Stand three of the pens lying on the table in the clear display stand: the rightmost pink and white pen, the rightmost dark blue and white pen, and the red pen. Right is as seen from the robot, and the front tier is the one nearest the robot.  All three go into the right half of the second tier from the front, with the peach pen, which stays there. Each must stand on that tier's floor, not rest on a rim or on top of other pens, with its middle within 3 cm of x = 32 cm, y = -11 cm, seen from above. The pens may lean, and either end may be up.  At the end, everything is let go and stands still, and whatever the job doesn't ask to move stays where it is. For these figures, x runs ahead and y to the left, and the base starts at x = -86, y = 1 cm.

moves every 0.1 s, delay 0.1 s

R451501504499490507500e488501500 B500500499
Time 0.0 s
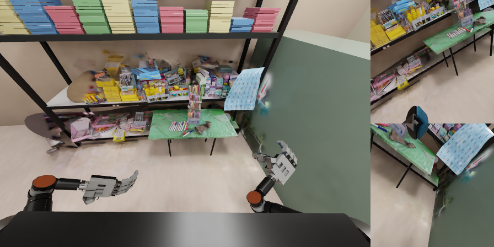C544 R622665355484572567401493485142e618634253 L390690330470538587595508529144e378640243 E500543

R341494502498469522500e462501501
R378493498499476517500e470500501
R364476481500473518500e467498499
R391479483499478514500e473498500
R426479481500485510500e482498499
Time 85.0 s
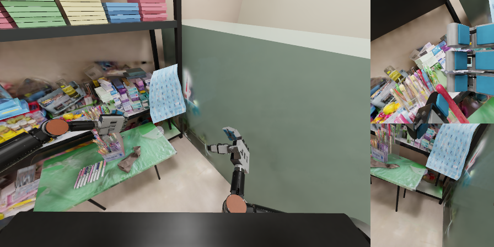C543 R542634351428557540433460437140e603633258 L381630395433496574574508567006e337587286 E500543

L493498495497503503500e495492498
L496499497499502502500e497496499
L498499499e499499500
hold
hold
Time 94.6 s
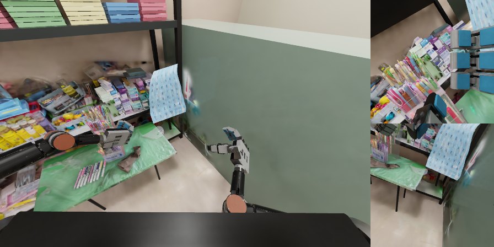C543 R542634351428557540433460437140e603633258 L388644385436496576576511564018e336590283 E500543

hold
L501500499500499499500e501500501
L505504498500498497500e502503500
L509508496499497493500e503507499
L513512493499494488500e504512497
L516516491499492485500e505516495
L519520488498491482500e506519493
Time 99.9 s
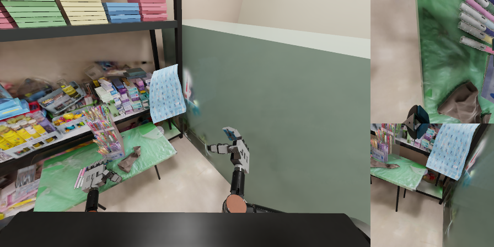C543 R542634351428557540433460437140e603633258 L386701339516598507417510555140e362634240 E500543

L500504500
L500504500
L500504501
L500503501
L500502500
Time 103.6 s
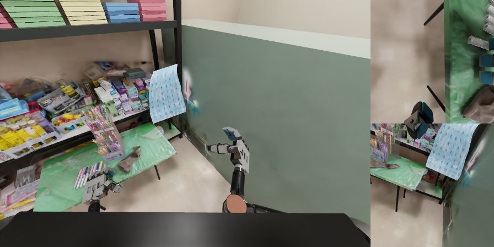C543 R542634351428557540433460437140e603633258 L391707325516598507417509555116e365635234 E500543

L504501488
L505501486
L505501486
L504501488
L504501488
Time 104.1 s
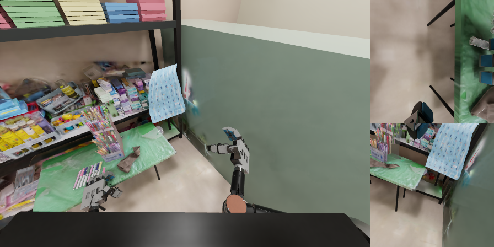C543 R542634351428557540433460437140e603633258 L393707319516598507417509555116e365635230 E500543

L504501487
L504501486
L504500488 B500499505
L504500488
L504501488
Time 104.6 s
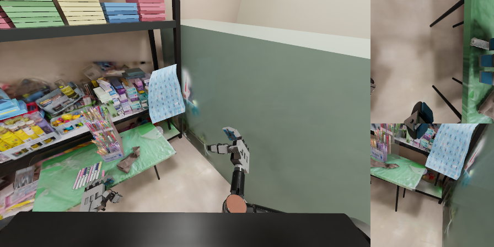C543 R542634351428557540434460437140e603633258 L395707312516598508417509555115e366635226 E500543

L504501488
L504501489
L503501492
L501495496
L500489498
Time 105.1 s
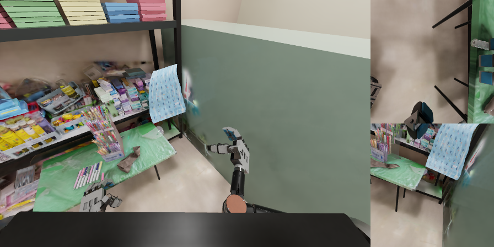C543 R542634351428557540433460437140e603633258 L397706308516598507417509555114e366634223 E500543

L500487499
L500486500
L501486500
L501488499
L500494499
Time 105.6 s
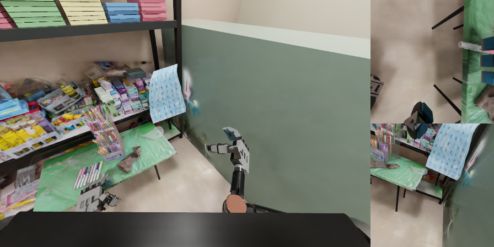C543 R542634351428557540433460437140e603633258 L397699308516598507417509555113e363633222 E500543

hold
hold
hold
L494500502500497502460
L489500505500494504460
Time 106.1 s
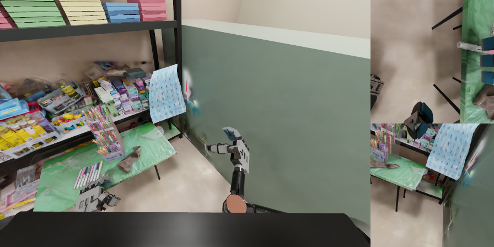C543 R542634351428557540433460437140e603633258 L396698308514599507416508553066e363633222 E500543

L488500506500493504464
L488500506500492504460
L492500504501494503513
L492500504500494503500
L489500505499492504500
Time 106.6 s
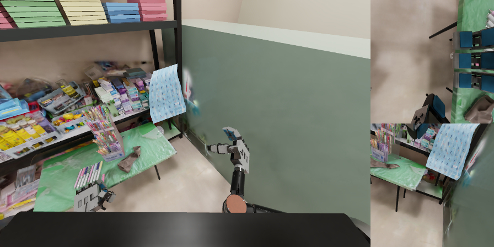C543 R542634351428557540433460437140e603633258 L390699311506599508409502542027e370635223 E500543

L489500506500492504500
L490501505500493504500
L489501505500492505500
L488501505500490506500
L489501505499490505500
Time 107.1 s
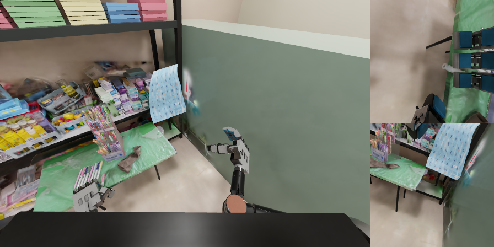C543 R542634351428557540433460437140e603633258 L383699313494600508404492526028e378637227 E500543

L494500504499494503500
L494501504499493503500
L491502504499491505500
L492501504499491505500
L495500504499494503500
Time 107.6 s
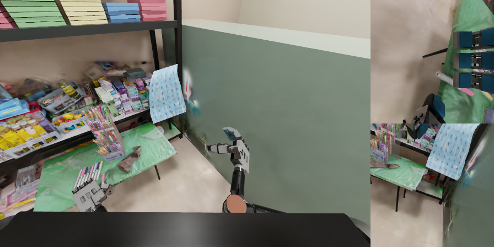C543 R542634351428557540433460437140e603633258 L378700315485599504402485511028e388639233 E500543

L496501504499494503500
L494502503498492504500
L495501503498492504500
L495501503499492503500
L498500502499496501500
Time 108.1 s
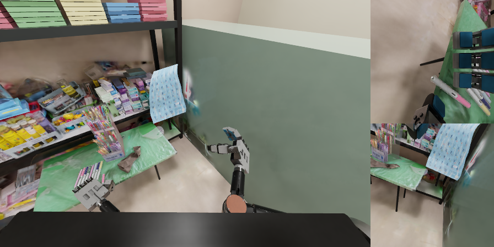C543 R542634351428557540433460437140e603633258 L375701317478598499402478498028e398638242 E500543

L498501502499496502500
L497502502498493504500
L498501502498493503500
L498501502499494502500
L497501502498494503500
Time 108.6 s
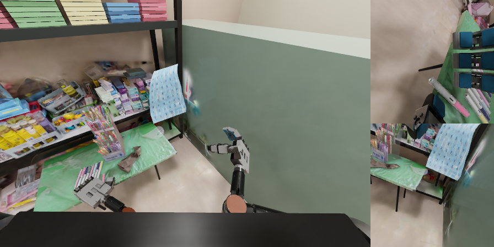C543 R542634351428557540433460437140e603633258 L374702317474596494404474489028e405635251 E500543

L499499503499497501500
L500500502499498500500
L499502500499498501500
L499501501499498501500
L499501501500497501500e509490521
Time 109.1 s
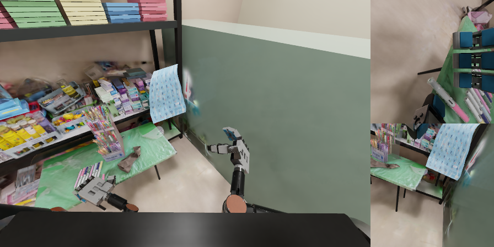C543 R542634351428557540433460437140e603634258 L373703318472596490406471485028e411631261 E500543

L499502501499497501500e506499511
L499504501
L498503499499497501500
L499503499499497502500
Re499503500 L500504501500498501500
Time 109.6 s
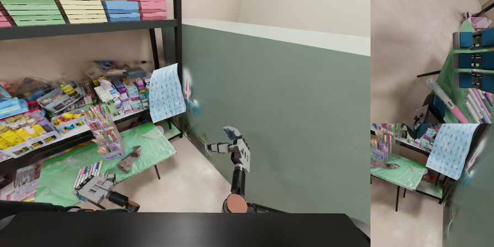C543 R540633351428557540434460437140e601634258 L371702318471595488407469481028e412629267 E500543

L498503499499497501500
L498504498499497501500
L499503499
L499503501500498500500
hold
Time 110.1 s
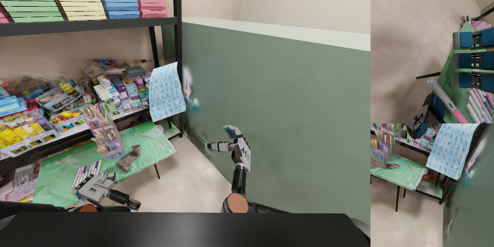C543 R542629352428557540434460437140e603632260 L372699319470594486408467478028e415627269 E500543

hold
hold
hold
hold
hold
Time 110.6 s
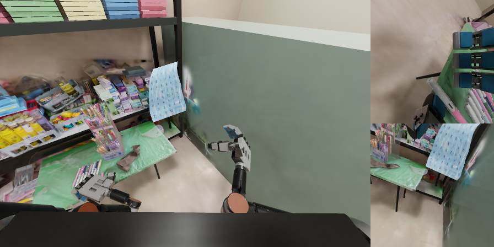C543 R542628352428557540434460437140e603632260 L372699319470594485408467477028e415627270 E500543

hold
hold
hold
hold
hold
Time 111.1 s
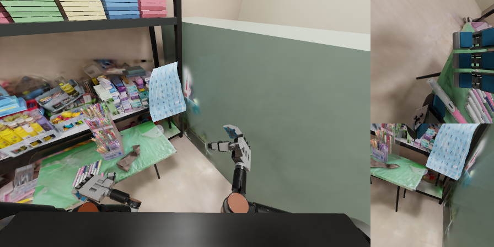C543 R542628352428557540434460437140e603632260 L372699319470594485408467476028e415627270 E500543

L499504500
L499507499
L498508498
L498508500
L498506499
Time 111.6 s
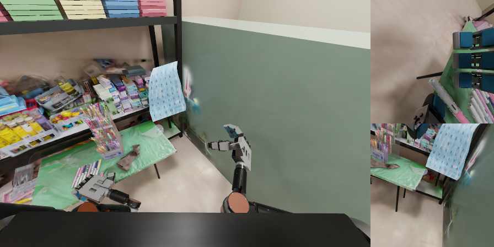C543 R542628352428557540433460437140e602633260 L371701320470594486408468477028e414627271 E500543

L499506499
L499504499
L499504499
L499505499
L499505500
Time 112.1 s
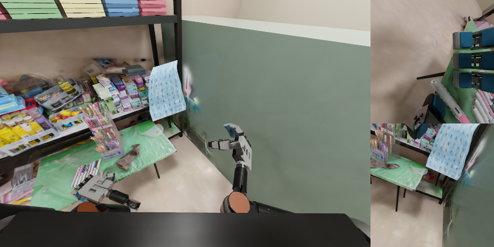C543 R542626352428557540433460437140e601632261 L370701320470594486408468477028e414628271 E500543

L498504499
L499504499
L499503499
L499504500
L499503500
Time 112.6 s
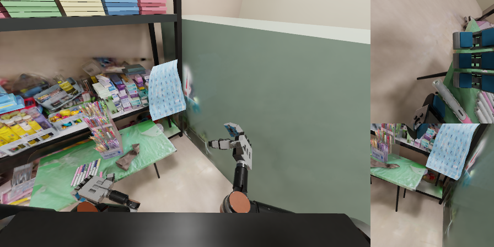C543 R541621349428557540433460438140e601628258 L369698317470594486408468477028e414624269 E500543

L499503499
L500503499
L500503499
L499503499
L499503500
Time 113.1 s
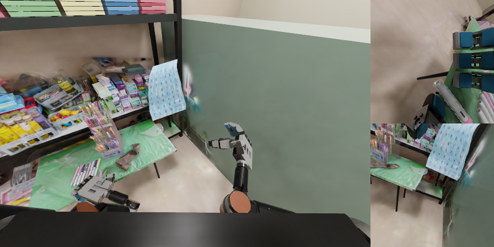C543 R541621349428557540433460438140e600628258 L369699317470594486408467477028e413624269 E500543

L499503500
L499503499
L500503499
L500502500
hold
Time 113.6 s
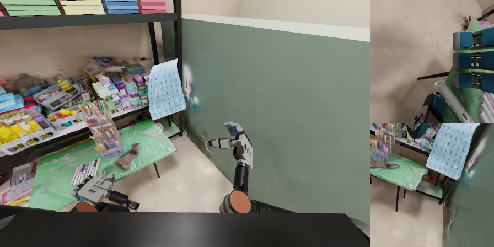C543 R541620349428557540433460438140e600628258 L369699317470594486408467477028e413624269 E500543

hold
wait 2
L500501500500500500479
L500501500500500500479
L500501499500500500505
hold
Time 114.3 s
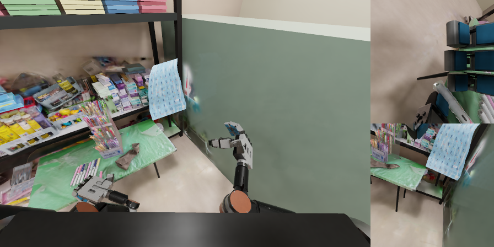C543 R541619349428557540433460438140e600628258 L369699317470594486408467477005e413624269 E500543

hold
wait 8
L500496500
L500491500
L500486500
L500485500
